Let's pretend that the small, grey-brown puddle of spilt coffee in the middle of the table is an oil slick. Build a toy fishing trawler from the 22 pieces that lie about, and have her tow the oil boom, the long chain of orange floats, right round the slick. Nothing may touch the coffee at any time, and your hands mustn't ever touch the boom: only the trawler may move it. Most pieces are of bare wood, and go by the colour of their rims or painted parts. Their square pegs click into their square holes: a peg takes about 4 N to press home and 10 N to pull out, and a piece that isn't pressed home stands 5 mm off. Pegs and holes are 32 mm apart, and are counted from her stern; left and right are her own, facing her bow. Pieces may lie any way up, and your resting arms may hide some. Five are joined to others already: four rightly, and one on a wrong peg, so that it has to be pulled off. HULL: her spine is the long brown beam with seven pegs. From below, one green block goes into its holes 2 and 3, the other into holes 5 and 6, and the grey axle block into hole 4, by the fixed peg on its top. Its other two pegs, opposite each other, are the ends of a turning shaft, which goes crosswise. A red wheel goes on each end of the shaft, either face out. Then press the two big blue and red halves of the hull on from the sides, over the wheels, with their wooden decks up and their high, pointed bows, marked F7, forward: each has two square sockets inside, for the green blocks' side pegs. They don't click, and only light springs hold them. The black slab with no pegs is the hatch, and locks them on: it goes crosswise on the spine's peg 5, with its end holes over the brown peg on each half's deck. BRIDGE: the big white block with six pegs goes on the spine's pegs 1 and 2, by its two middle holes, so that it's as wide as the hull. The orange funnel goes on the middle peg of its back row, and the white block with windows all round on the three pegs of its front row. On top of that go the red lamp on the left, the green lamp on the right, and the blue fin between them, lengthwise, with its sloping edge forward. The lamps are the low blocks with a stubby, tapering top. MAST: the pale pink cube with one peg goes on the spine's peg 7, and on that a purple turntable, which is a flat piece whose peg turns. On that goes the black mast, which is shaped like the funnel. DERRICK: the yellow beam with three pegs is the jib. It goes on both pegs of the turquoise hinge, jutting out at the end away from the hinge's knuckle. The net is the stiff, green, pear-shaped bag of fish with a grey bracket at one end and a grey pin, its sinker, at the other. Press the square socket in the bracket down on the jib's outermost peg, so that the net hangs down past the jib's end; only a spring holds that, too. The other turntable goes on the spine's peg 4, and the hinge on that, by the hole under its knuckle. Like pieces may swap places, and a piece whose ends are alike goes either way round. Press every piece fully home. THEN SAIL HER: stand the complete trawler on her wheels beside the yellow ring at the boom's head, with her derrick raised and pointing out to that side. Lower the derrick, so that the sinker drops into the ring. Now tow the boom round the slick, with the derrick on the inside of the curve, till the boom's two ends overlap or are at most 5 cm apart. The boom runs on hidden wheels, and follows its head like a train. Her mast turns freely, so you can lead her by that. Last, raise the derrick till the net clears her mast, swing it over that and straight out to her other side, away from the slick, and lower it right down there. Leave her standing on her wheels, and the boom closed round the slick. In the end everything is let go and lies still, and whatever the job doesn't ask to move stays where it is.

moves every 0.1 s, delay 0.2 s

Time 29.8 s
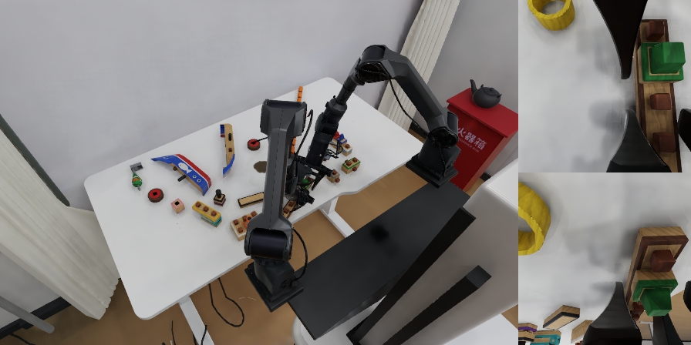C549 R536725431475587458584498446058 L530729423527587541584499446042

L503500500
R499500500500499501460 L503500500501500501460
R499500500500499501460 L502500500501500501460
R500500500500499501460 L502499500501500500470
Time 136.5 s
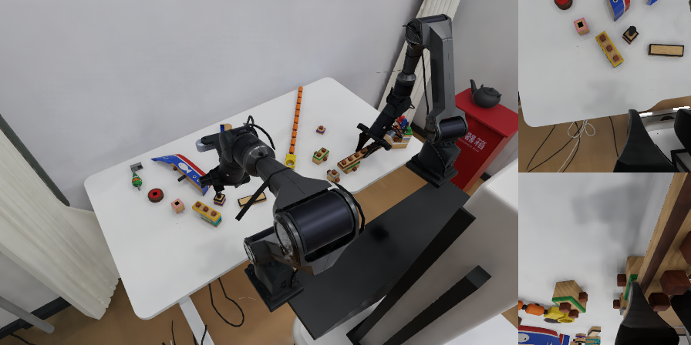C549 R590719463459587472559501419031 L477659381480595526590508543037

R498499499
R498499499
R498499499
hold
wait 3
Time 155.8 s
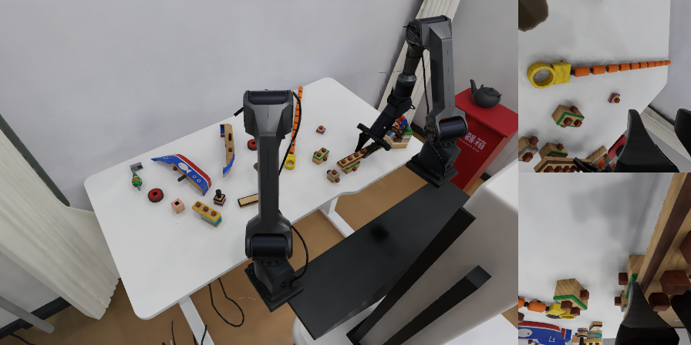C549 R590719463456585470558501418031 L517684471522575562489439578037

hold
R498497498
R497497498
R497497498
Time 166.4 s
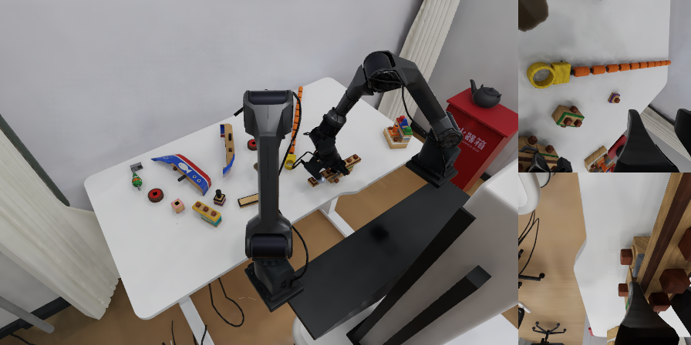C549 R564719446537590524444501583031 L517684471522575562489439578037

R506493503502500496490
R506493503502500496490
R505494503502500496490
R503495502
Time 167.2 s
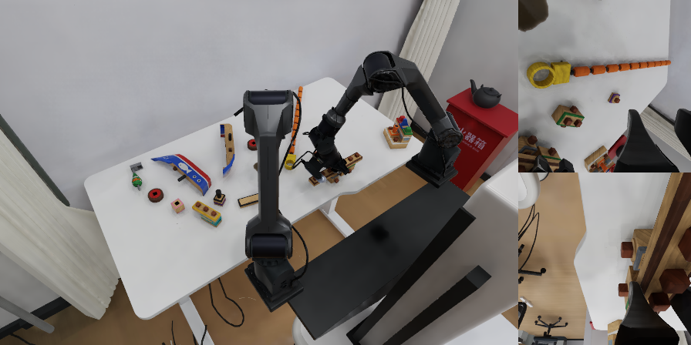C549 R566718447540588525445501583031 L517684471522575562489439578037

R498501499500500502490
R497502499
R498503499
R498503499
R498503500
R498503500
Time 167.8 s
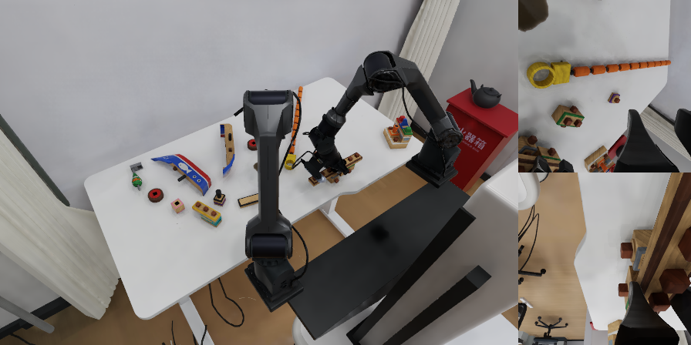C549 R565717446540588525445501583031 L517684471522575562489439578037

R498503500
R498502500
R499502500
hold
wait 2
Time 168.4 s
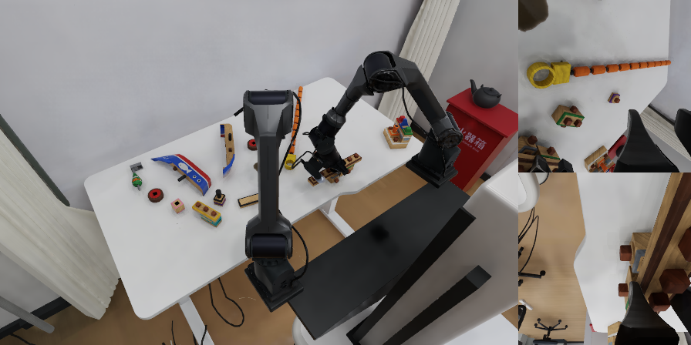C549 R565718446539589525445500583031 L517684471522575562489439578037

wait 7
R498501498
R495502497
R495502497
R495501498
R496500498
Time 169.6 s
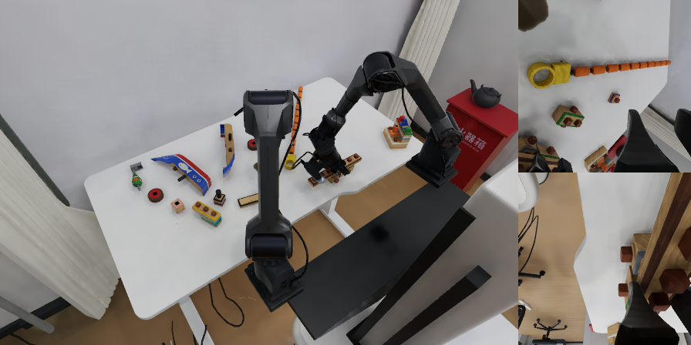C549 R565718446539589525444501583031 L517684471522575562489439578037

R497500498
R497501498
R497501499
R498501501
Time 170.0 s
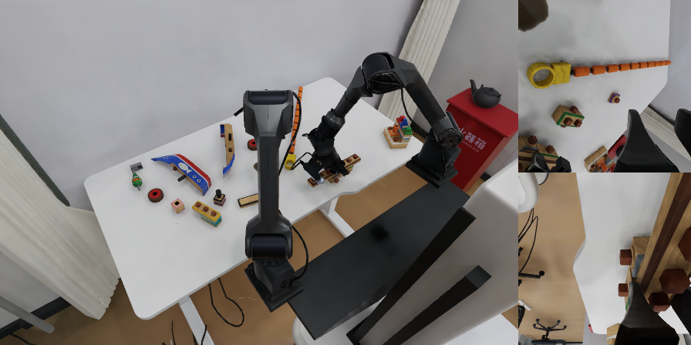C549 R564719446538589525444500583031 L517684471522575562489439578037

R499503501
R499504501
R499503500
R498501500
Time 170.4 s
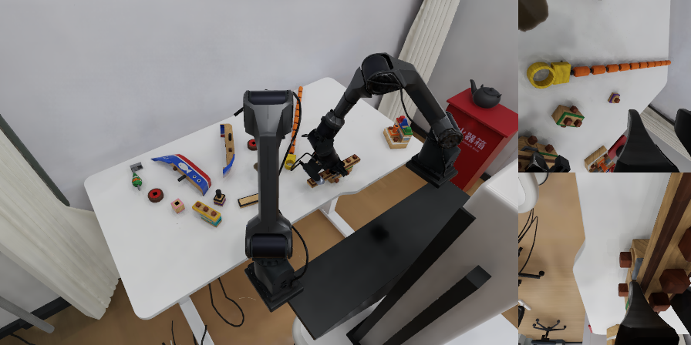C549 R564719446539589525444501583031 L517684471522575562489439578037

R497501500
R497501501
R497501501
R497500500
R498500500
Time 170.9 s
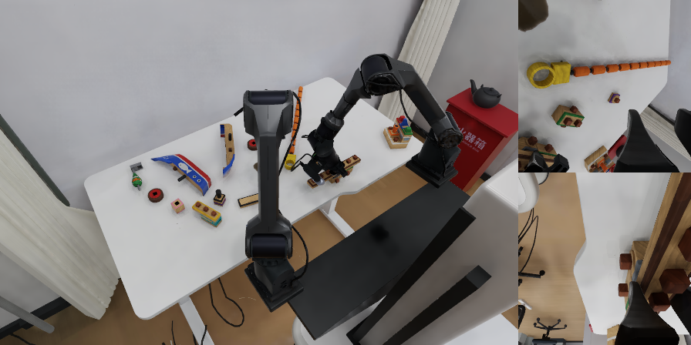C549 R564720446539588525444501583031 L517684471522575562489439578037

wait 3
R500502500500499501490
R500505500501499502490
R500507499
R501509498499500501490
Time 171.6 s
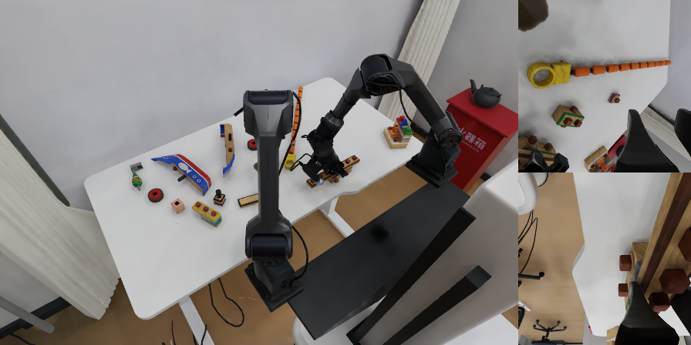C549 R563720446538589525444500583031 L517684471522575562489439578037

R502508498
R502506499
R502505498
R502505498
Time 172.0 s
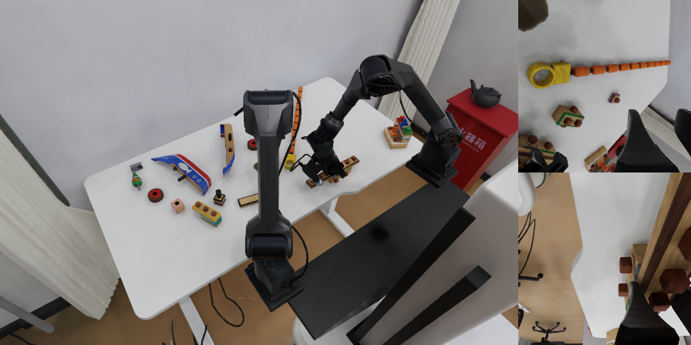C549 R563721446537589526444499583031 L517684471522575562489439578037

R502505498
R502505498
R502504499
R502502499
R502502499
R502502499
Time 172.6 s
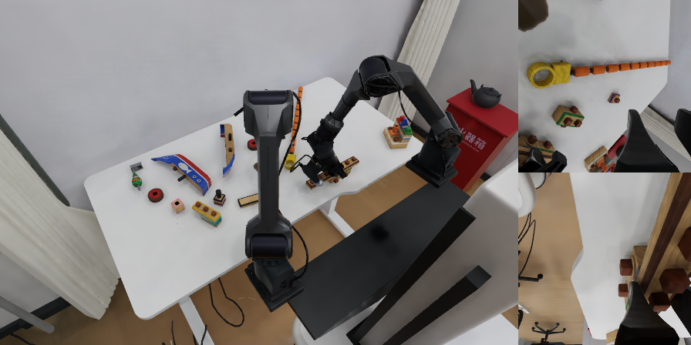C549 R563722446537589526444499583031 L517684471522575562489439578037

R502502499
R502502499
R501502499
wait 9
R500494500
R500486501501500500490
R501473510501499500490
R502461519501498500490
R505462532501496500490
R511469541502495498490
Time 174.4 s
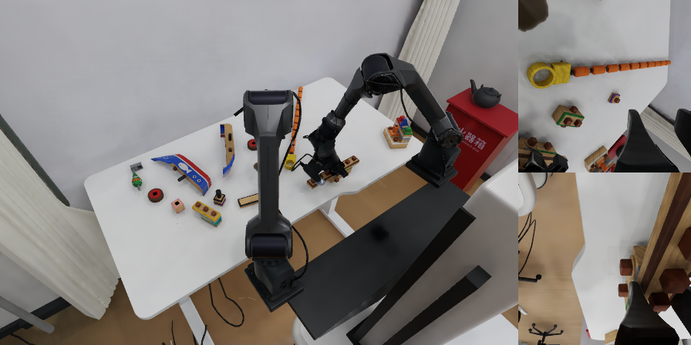C549 R563719446535590525443499582031 L517684471522575562489439578037

R515476545502494497490
R516478546503493497490
R515479546503492498490
R515479545503492499490
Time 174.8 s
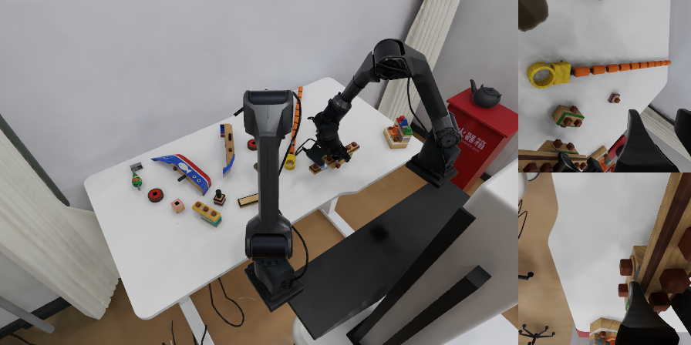C549 R565712457533591526439500579031 L517684471522575562489439578037

R516479545503491499490
R518479545503491498490
R519479545503491497490
R500486535503492497490
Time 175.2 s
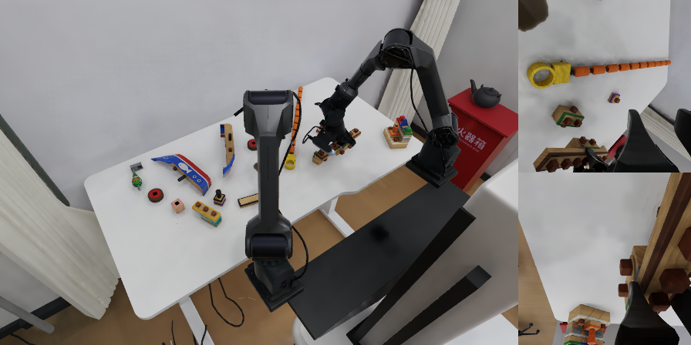C549 R570709471530591528432500573031 L517684471522575562489439578037

R483493525503493497490
R479494516504495498490
R485501508503498497490
R493506502503499496490
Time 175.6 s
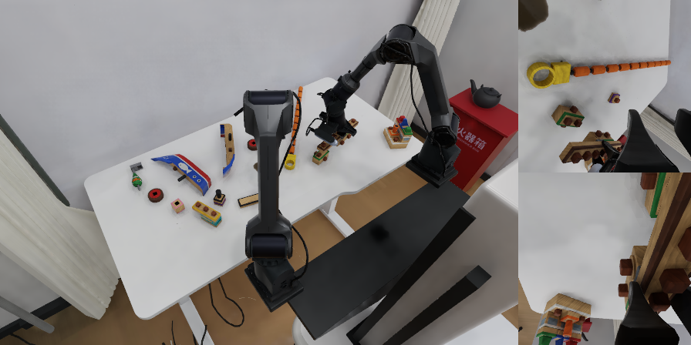C549 R569708480527591531426499567031 L517684471522575562489439578037

R495508501503500496490
R495506501503501497490
R493503503504501499490
R493498504504501499490
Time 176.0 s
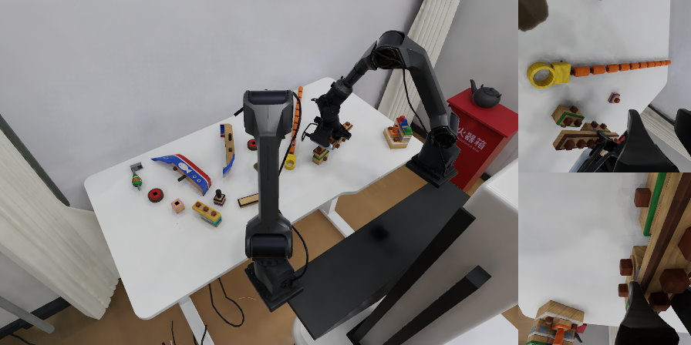C549 R566713480529591531425502566031 L517684471522575562489439578037

R494497505504500500490
R496497505503500499490
R497498506503500499490
R497499506503500499490
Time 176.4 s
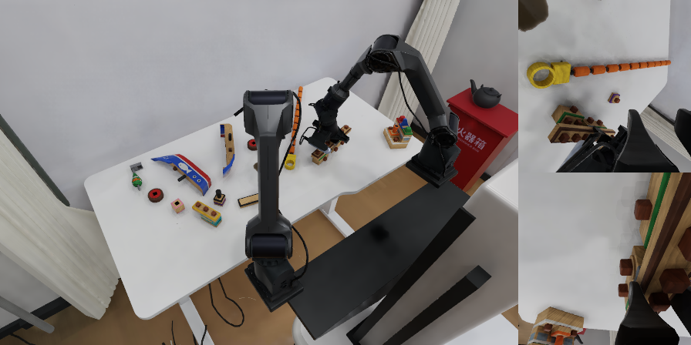C549 R565717479529591531425502566031 L517684471522575562489439578037

R497499506504501499490
R496496506504501500490
R496493506504501500490
R497493506503501499490
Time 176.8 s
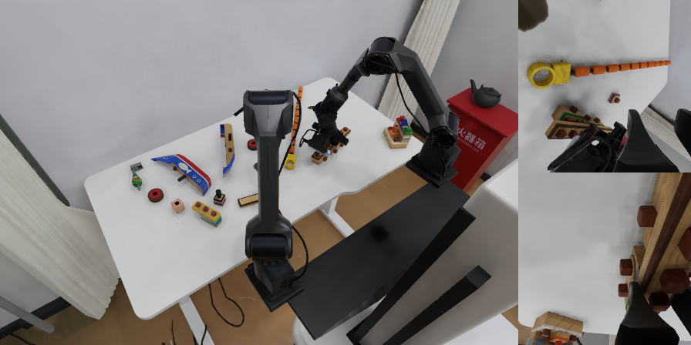C549 R565719479529591531425502566031 L517684471522575562489439578037

R498493505503501499490
R497493505503500499490
R498494505503500499490
R499494505
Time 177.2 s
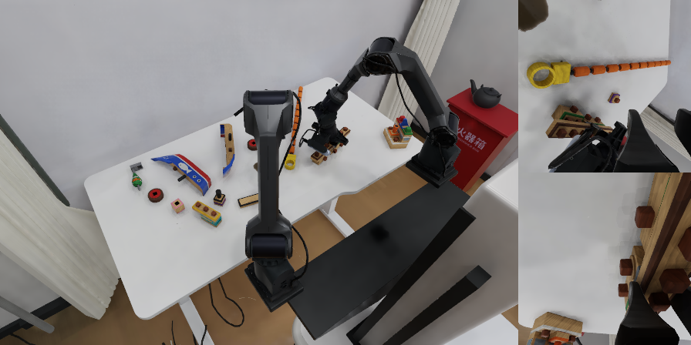C549 R565719479529591531425501566031 L517684471522575562489439578037

R500494503
R501495502
R501496501
R501497501
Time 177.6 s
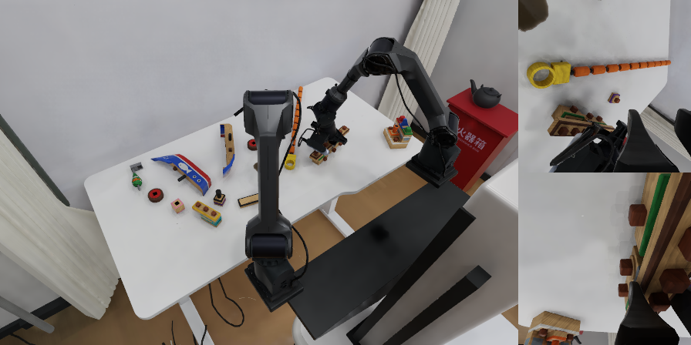C549 R564719480529590533425500566031 L517684471522575562489439578037

R500498501
hold
hold
hold
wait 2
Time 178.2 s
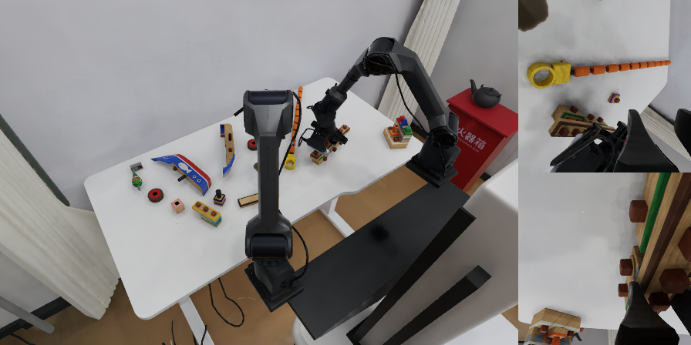C549 R565718481530589533425500566031 L517684471522575562489439578037

hold
R498501499
R496503498
R496502498
R498502498
R500503498
R501503498
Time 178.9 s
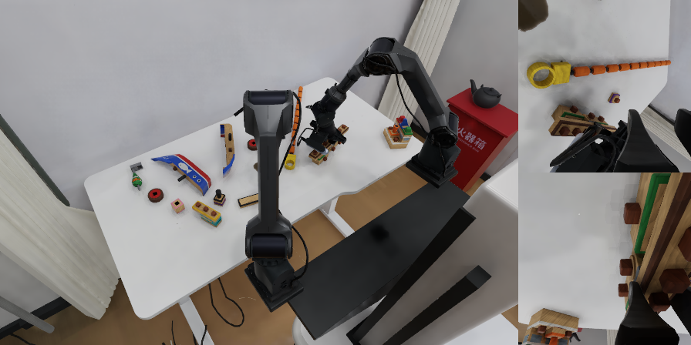C549 R563717481529589534424499565031 L517684471522575562489439578037

R501503498
R501503498
R501503498
R501503499
R500502499
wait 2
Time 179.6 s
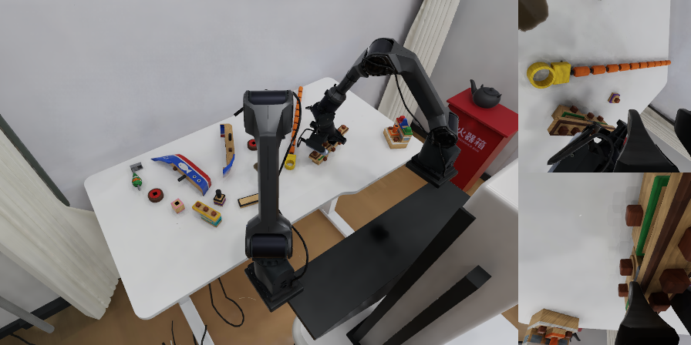C549 R563718480529589534424500565031 L517684471522575562489439578037

hold
hold
R501501499
R501501499
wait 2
R502502499
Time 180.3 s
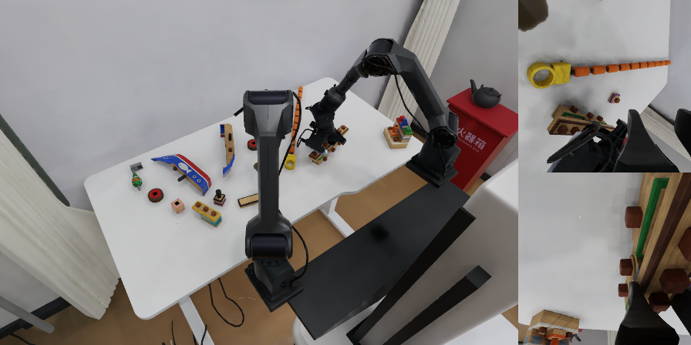C549 R563718480529589534425500566031 L517684471522575562489439578037

R502503499
R501503499
R500503499
R499503501
R499504502
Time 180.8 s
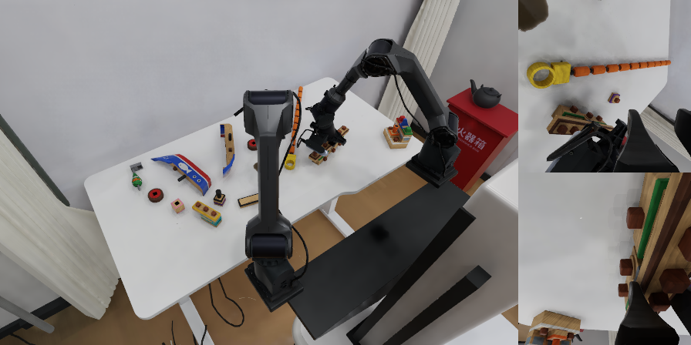C549 R564719480530589534425500566031 L517684471522575562489439578037

R499504502
R499503502
R498501502
R497500502
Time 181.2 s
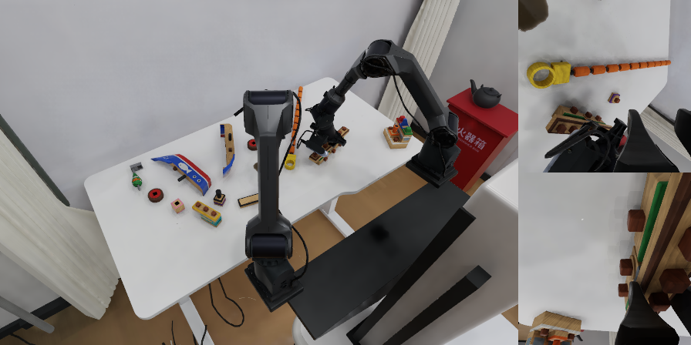C549 R564720480531589533425501566031 L517684471522575562489439578037

R497500502
R498501502
R498500502
R497500501
R498500501
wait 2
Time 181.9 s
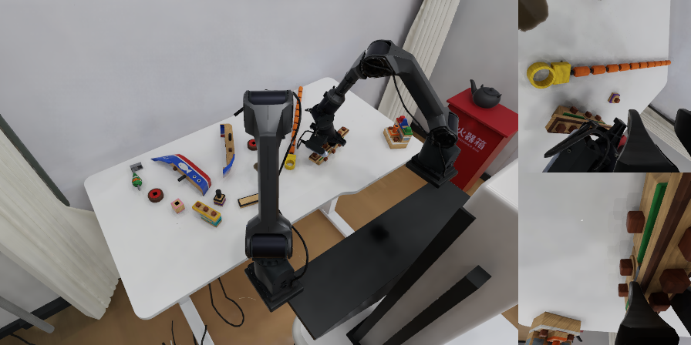C549 R564720480530589533425501566031 L517684471522575562489439578037

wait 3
R500504499
R501507499
R501507499
R503508498
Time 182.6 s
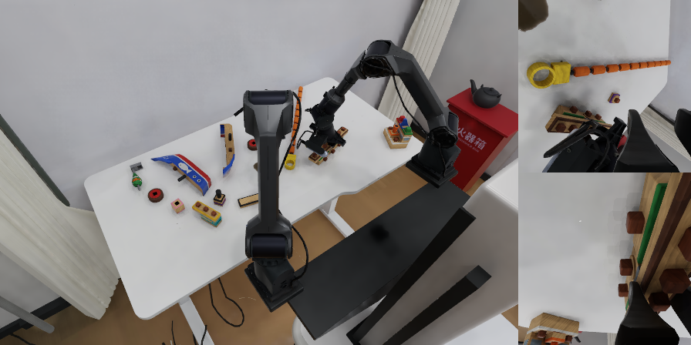C549 R563720480529589534424500565031 L517684471522575562489439578037

R504510496
R506512494498501499490
R508513494498501498490
R508512494498501498490
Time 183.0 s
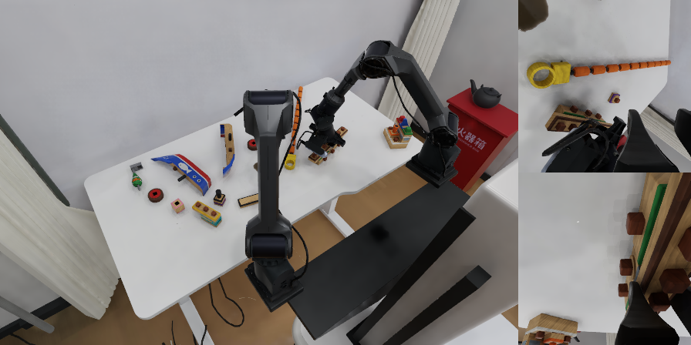C549 R563720480529589535424499565031 L517684471522575562489439578037

R507511494498501498490
R507511494498501498490
R507511494498501498490
R507511495
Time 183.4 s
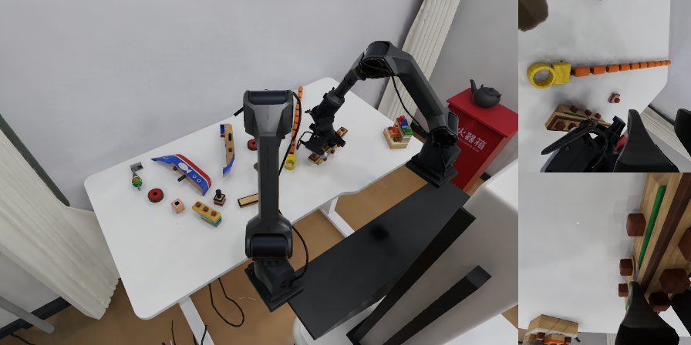C549 R563721480529589535424499565031 L517684471522575562489439578037

R507510495498501498490
R507508495
R507507495
R506507495
R506507496
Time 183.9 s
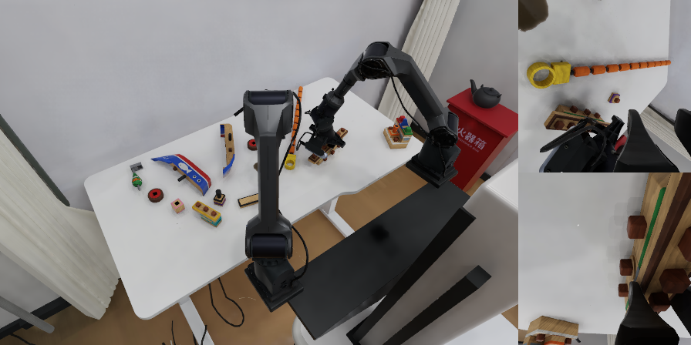C549 R563722480529589535424499565031 L517684471522575562489439578037

R506507496
R506507496
R506507496
R506507495
R506507495
R506507496
R507507496
R506507496498501499521
R506507495498501499521
R506507496498501499517
R502498500
R503496501
R503496501
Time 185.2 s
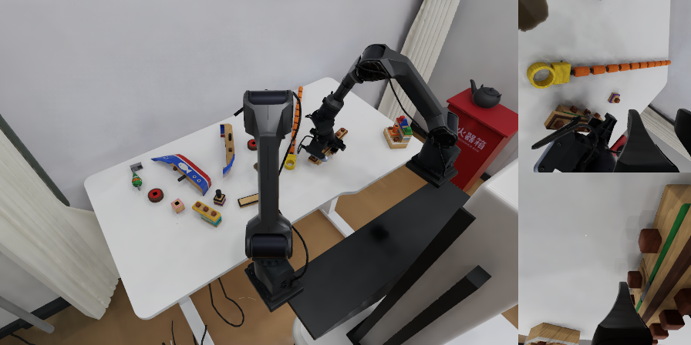C549 R564725478529590533424501565051 L517684471522575562489439578037

R502496502
R500496502
R500496502
R500497501
R500498501
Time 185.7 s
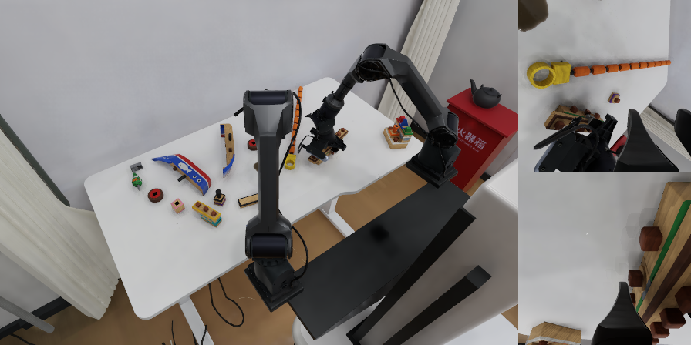C549 R565725479530590532424501565051 L517684471522575562489439578037

hold
hold
R497492497
R494485495
R498474502502499499507
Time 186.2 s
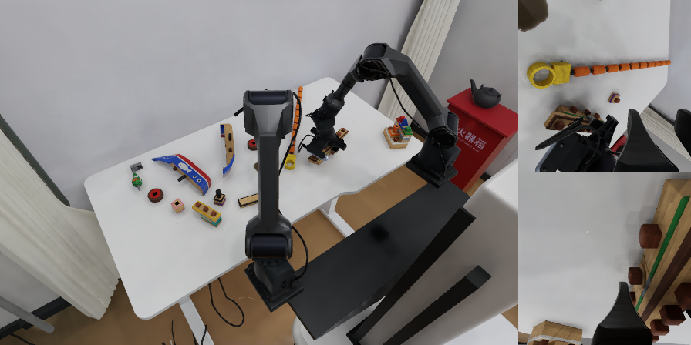C549 R565724479530590532425501566051 L517684471522575562489439578037

R502467510504498499507
R504476512504497499500
R504487510503497499500
R504495510502497499500
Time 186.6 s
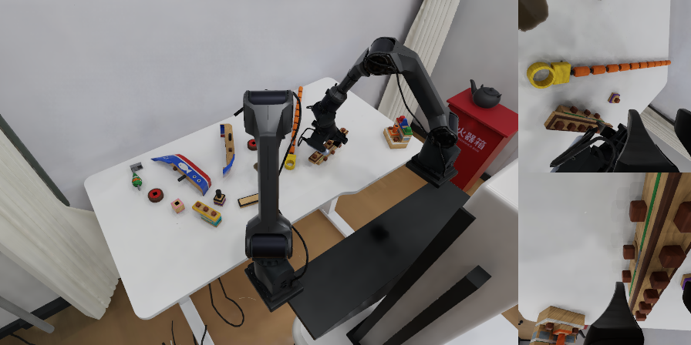C549 R565716480531589534426500568057 L517684471522575562489439578037

R503497509501497499500
R503497510502497500500
R502498508502497500500
R500499506501497500500
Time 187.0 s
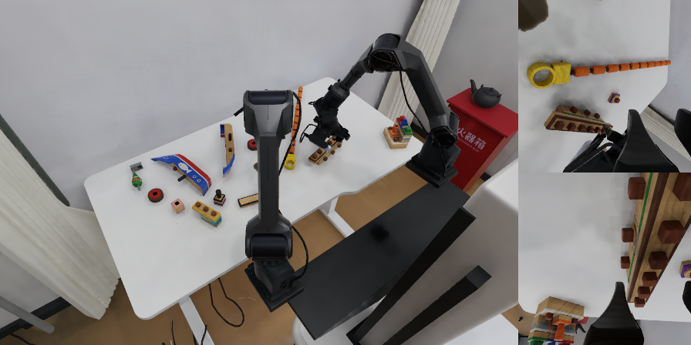C549 R567713482532588536426499568057 L517684471522575562489439578037

R497499504
R496500503
R496500503
R496500503
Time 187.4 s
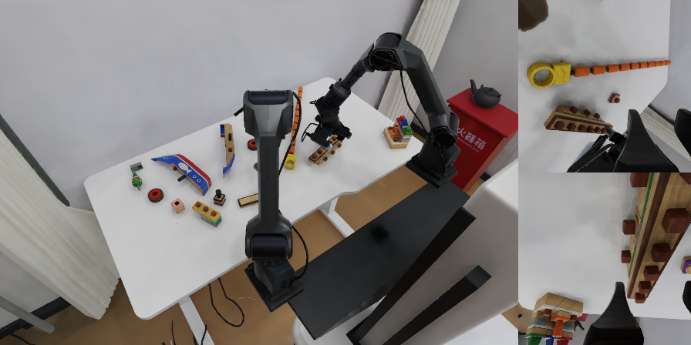C549 R568713484532587537426499567057 L517684471522575562489439578037

R496500502
R496500502
R496500501
R497500500
R497500500
